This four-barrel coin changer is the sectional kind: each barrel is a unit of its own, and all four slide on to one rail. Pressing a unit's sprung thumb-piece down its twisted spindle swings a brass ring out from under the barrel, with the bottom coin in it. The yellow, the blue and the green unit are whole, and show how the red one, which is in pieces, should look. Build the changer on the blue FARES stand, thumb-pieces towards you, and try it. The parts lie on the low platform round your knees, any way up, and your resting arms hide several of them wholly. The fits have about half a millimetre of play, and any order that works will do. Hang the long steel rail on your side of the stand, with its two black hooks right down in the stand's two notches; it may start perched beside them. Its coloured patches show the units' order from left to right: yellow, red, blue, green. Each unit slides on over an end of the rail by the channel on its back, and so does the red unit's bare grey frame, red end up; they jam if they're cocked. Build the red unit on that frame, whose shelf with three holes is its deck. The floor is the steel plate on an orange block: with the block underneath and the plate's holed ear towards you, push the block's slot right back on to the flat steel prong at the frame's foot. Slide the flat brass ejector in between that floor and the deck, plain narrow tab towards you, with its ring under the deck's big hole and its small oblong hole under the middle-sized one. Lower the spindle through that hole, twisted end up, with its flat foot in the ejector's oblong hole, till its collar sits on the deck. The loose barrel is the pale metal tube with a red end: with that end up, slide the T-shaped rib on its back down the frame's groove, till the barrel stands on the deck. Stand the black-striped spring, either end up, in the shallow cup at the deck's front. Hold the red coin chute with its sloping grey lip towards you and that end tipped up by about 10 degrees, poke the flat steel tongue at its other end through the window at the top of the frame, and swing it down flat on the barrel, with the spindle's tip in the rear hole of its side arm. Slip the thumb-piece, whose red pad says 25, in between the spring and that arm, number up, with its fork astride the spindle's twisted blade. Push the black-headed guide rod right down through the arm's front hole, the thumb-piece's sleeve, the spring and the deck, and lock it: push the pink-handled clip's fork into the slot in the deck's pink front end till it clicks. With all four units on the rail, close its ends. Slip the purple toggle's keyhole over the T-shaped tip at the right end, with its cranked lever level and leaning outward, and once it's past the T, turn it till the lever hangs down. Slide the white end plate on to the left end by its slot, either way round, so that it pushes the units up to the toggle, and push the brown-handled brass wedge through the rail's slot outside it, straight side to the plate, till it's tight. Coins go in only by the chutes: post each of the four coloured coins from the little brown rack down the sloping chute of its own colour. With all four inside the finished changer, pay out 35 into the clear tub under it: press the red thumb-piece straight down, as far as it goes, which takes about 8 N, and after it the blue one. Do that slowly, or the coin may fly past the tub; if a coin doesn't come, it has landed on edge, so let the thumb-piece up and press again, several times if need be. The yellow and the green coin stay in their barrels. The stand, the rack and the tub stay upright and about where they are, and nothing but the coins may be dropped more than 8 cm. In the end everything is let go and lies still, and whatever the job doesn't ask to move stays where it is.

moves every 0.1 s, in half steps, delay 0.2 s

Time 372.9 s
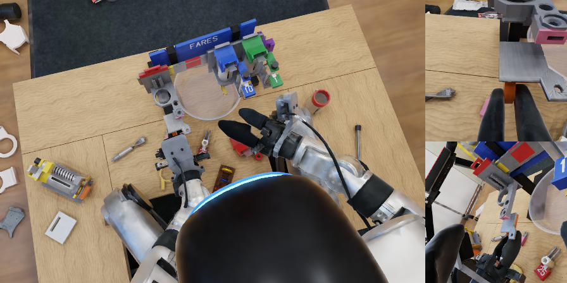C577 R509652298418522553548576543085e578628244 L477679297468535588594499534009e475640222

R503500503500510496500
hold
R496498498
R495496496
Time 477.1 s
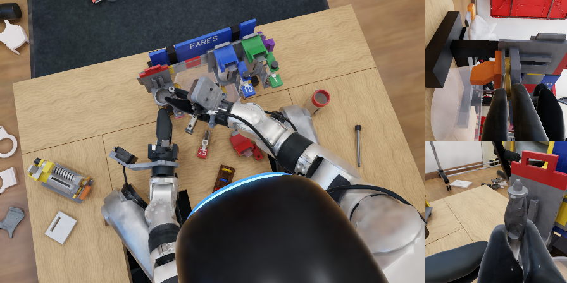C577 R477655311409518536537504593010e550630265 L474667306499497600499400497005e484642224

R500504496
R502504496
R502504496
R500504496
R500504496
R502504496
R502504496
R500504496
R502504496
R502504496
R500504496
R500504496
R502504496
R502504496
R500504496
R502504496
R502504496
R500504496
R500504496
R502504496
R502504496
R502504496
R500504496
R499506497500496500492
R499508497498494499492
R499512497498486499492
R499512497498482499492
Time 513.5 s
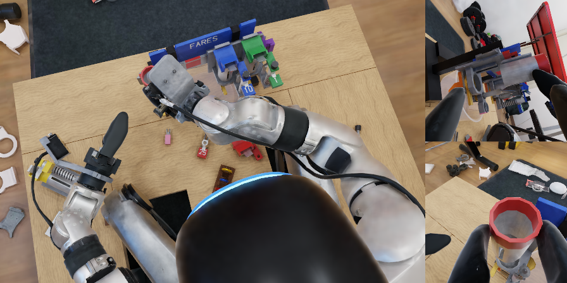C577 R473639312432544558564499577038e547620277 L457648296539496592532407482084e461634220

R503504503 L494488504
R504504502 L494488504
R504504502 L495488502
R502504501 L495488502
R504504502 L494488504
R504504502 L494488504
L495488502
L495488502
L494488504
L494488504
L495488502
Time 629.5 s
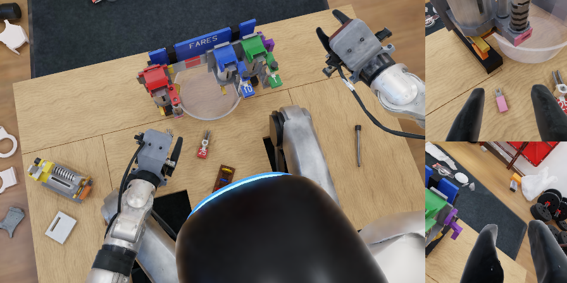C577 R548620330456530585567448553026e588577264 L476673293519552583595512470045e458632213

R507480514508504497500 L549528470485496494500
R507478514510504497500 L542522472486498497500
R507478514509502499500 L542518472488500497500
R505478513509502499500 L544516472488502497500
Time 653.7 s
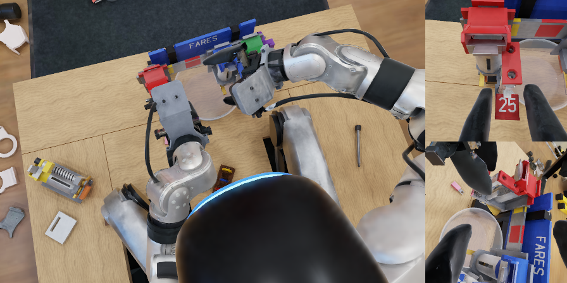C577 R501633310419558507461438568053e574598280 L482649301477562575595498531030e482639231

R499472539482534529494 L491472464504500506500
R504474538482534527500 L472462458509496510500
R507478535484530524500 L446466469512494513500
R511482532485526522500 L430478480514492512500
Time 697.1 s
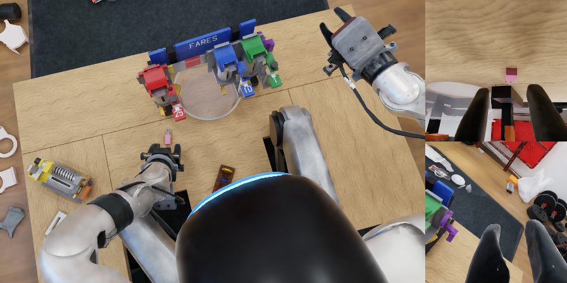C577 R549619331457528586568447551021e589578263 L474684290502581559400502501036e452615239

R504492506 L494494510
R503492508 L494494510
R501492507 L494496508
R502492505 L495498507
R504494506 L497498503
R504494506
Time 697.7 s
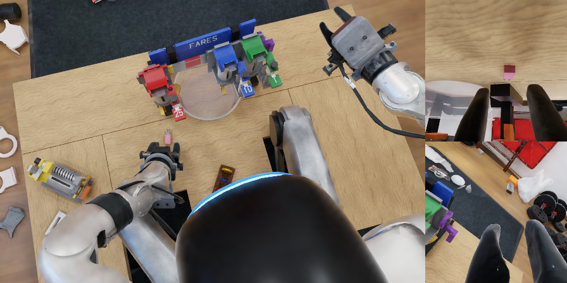C577 R549619331457528586568447551021e589578263 L473684291501580560400501501036e452614239

R502492505
R502492505
R502492505
R502492505
R502492505
R502494505
R502494505
R504494506
R504494506
R504494506
R504494506 L499512513
R504494506 L498520521
R504492506 L492524525
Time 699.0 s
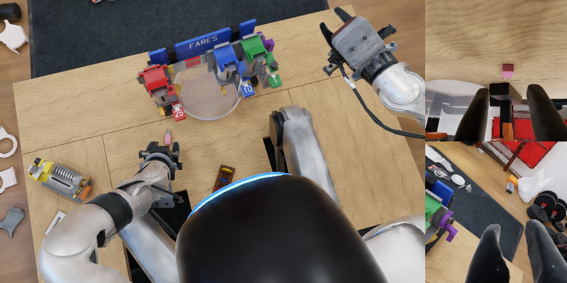C577 R549619331457528586568447551021e589578263 L474684292502580560400501502036e453615240

R502494505 L491518511
R501496503 L492516510500496500500
L497518507
L496518509
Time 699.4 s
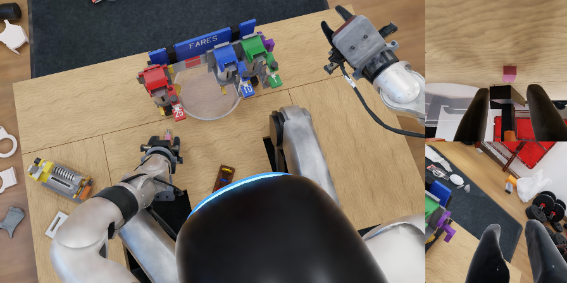C577 R549618331457527586568447550021e589578263 L473687296502579561400501503036e456617242

L494512508
L495512507
L498516506
L498518506
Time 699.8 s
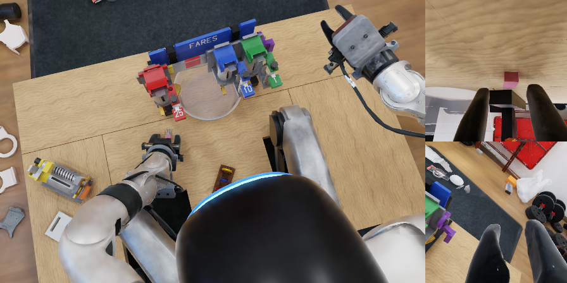C577 R549618331457527586568446550021e589578263 L473689298502579562400501503036e457619243

L494512504
L496508500
L497506497
L499506497
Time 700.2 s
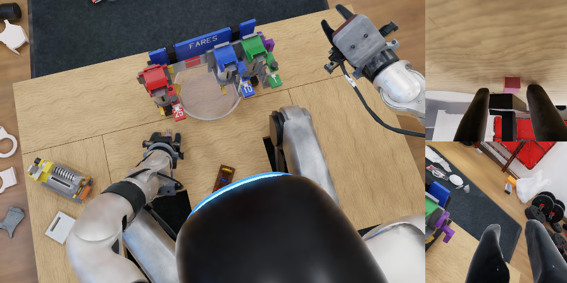C577 R549618332457527586568446550021e589578263 L473690299502579562400500503036e459620243

L499506497
L497506497
L500506496
L500506496
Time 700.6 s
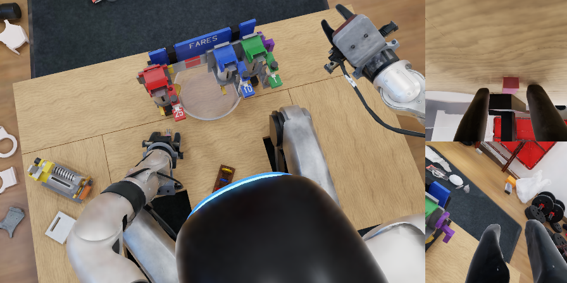C577 R549618332457527586568446550021e589578263 L473690299502579562400500503036e459620243

L500506494
L499508491
L499508493498498499464
L498506495498498499464
L497506497497498501479
L497506497497498501489
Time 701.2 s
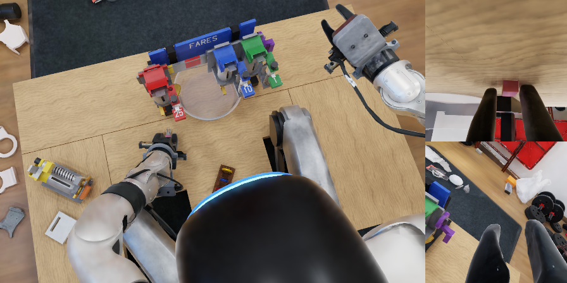C577 R549618332457527586568446550021e589578263 L473691298502579561400501502012e459620243

L497506497498498499489
L500504496498498499489
L500504496
L499504497
L497506497
L497506497
L499504497
L500504496
L500506496
L497506497
R498528488487498505540 L500476496
R495556474476496512540 L502448494
R497558475476496512540 L509450495
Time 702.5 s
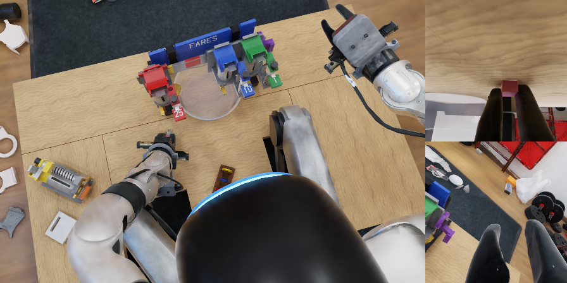C577 R548620330456529585568449553044e590579262 L472688298501579561400500502012e457618243

R492560471474494511532 L538456492500490496490
R488562465471492514519 L554456485500478494490
R488556467473494513507 L550458488503478493490
R485554463475494514500 L551454482501476492490
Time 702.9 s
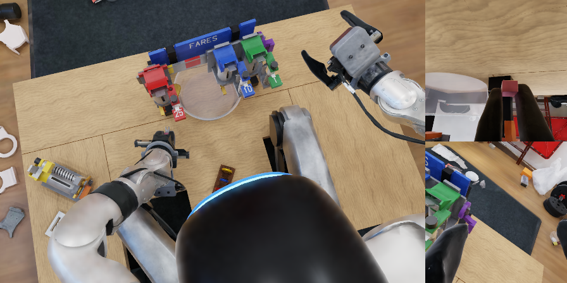C577 R547629326451537579570462561084e591584261 L476681297498579561400500496012e455615242

R479556457472492516500 L549452475498470495490
R481550462475492514500 L546460473496474494490
R474548457474490515500 L533450483501472498490
R469552449470488520500 L522436494506468502490
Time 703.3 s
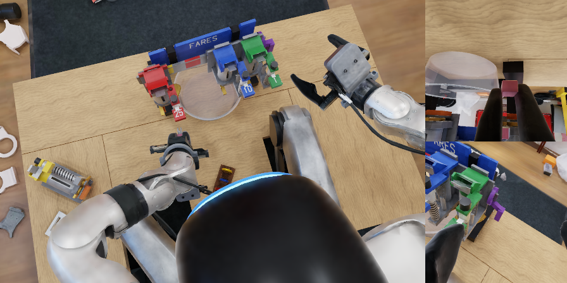C577 R544638320444543571570478568085e593589260 L484673294490579561402503481012e455615243

R474540457476492516500 L518448499504476500490
R471536454476490516500 L510470502503488499490
R462538445472488521500 L503490499
R467532454477490519500 L506496500
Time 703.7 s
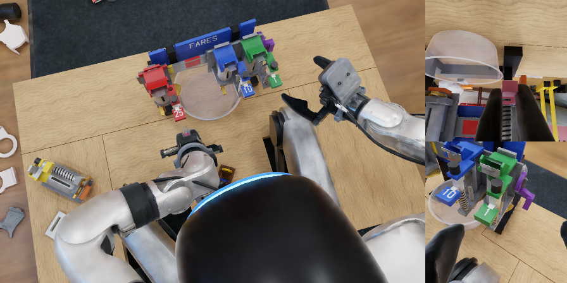C577 R541644314437546562568494573085e593595259 L486665293480577561405501468012e457615245

R464528451477488519500 L506496500
R457528441474486522500 L504498500
R463522453479488520500 L506498500
R465518453480488518500 L504498500
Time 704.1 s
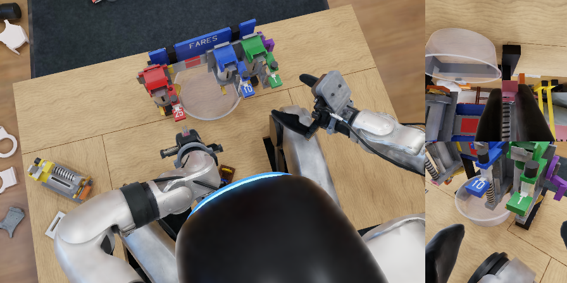C577 R534649305427545551562513577085e593599258 L486665293480577561405501468012e457615245

R463514453482488518500 L504498500
R462512450479488520500 L506498500
R474510463486492514500 L504498500
R476506469487494512500 L504498500
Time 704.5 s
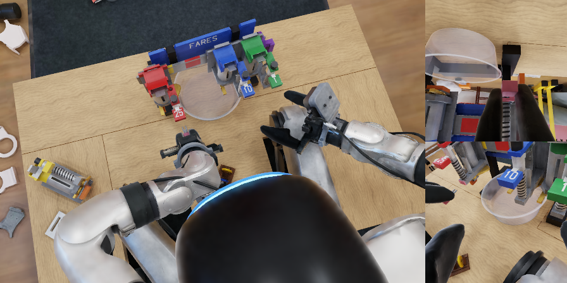C577 R528652298419541542555528579085e592604257 L486665293480577561405501468012e457615245

R476504469489494511500 L504498500
R474502468488492513500 L504498500
R475500470489492511500 L504498500
R479500472489492511500
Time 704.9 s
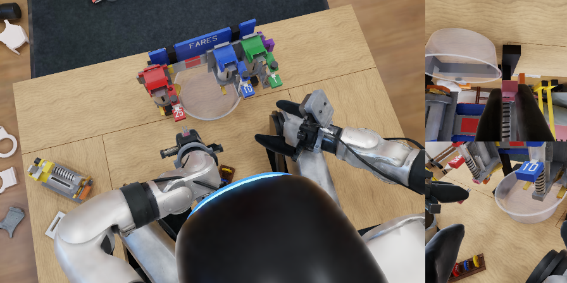C577 R526653295416539538551534579085e592606256 L486664293480577561405501468012e457615245

R481502473490494509500
R479500472492494510500 Le501492507
R480500475492494510500 Le501492507
R483500478493494508500
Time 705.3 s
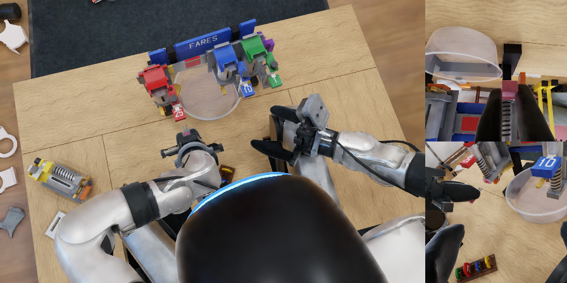C577 R524653293414537535548539579085e592607256 L486664293480577561406502467012e457614245

R487498484493496506500 L503504499
R491500485497498503500
R491500485497498503500
R491500485
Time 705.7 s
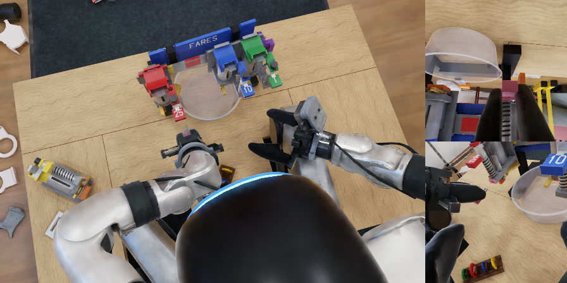C577 R523653292413536534547540579085e591608255 L487664293481577560406502467012e457614245

R491498485496496505500
R490498487496496505500
R490498487496496505500
R492500488
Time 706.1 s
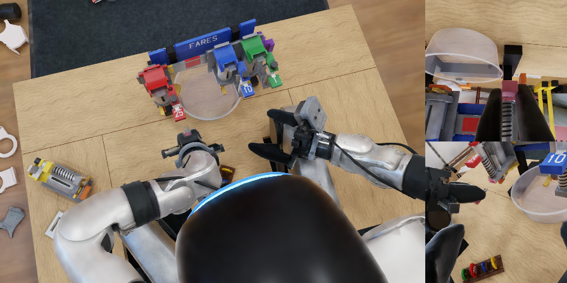C577 R523653292413536533547541579085e591608255 L487664293481577561405502467012e457614246

R492500488
R492500488
R492500488
R492498488
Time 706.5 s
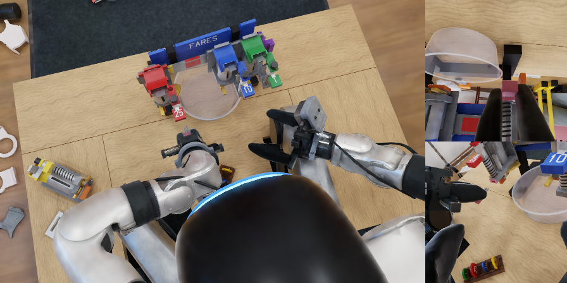C577 R523653292413535533546541579085e591608255 L487664293480577561406502467012e457614246

R490498487
R490498487
R490498487
R490498487
R490498487
R493498491
R496498494
R497500497
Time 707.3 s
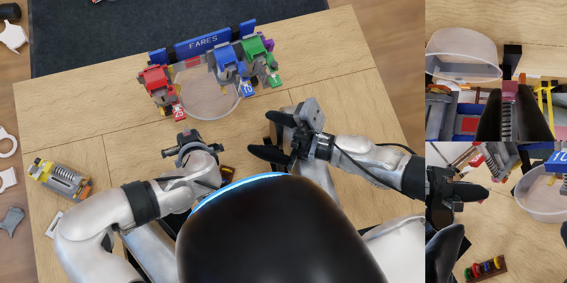C577 R522653291412535532545542579085e591608255 L487664293480577561406502467012e457614246

R497500497
R499500497
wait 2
L494502504499498497490
L491504507500496496490
L491502507
L492500510
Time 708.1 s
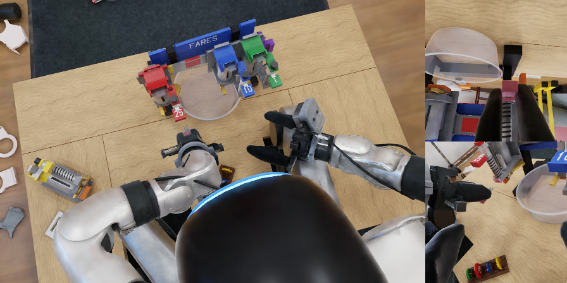C577 R522653290412535532545542579085e591608255 L486665294481578560406503467012e457614246

L491500511
L492498510
L493496512
L493496512
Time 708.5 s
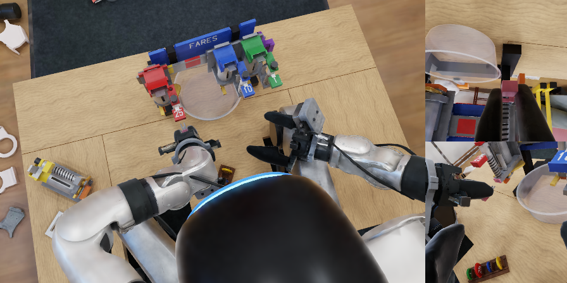C577 R522653290412535532545542579085e591608255 L485665295481578560406503466012e457613246

L494496510
L498498506
L498498504
hold
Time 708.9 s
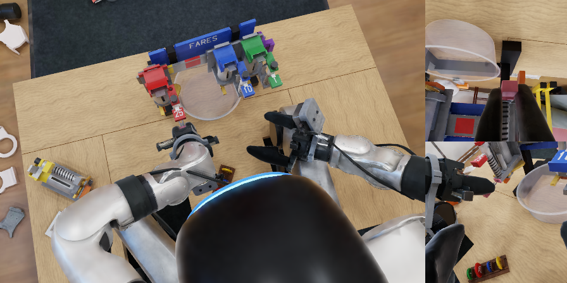C577 R522653290412535532545542579085e591608255 L484664297481578560406503466012e457613246

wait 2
L498498504
L498498506
L498498506500498500490
L500498506
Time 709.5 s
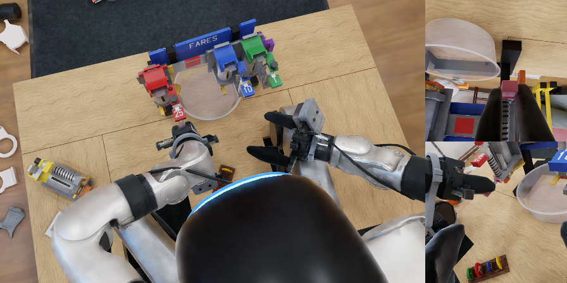C577 R522653290412535532545542579085e591608255 L484664297481578560406503466012e457612246

L500500504
L498500504
L497500503
L498498506
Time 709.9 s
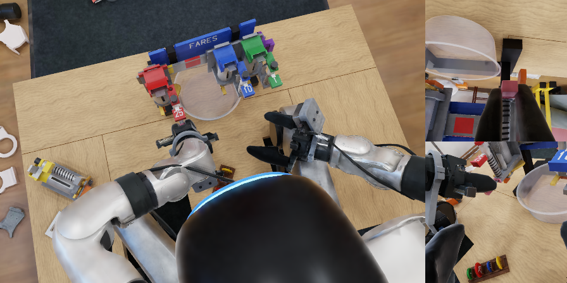C577 R522653290412535532545542579085e591608255 L484664298480578560406503465012e457612247

L498498506
L497498507
L497498507
L495498507
